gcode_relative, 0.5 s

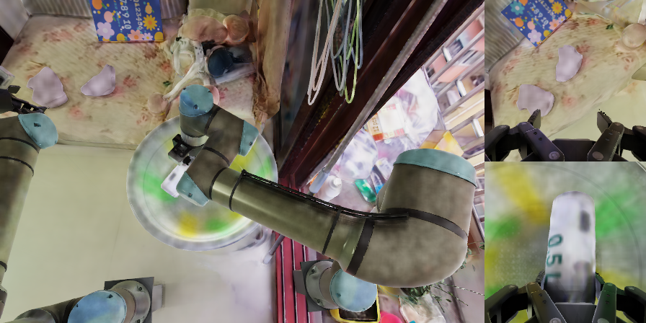R 409 97 598, -8 17 -98, 63 78 8, 66. L 589 549 727, 59 -2 -81, -56 -73 -39, 83. Camera 81 4 1362, 39 -9 -92, -9 -99 5

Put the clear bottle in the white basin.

T1 G91 G1 X24.0 Y16.7 Z-91.9 A6.2 B2.7 C0.9 S25.6
T2 G91 G1 X0.0 Y0.0 Z0.0 A0.0 B0.0 C0.0 S83.2
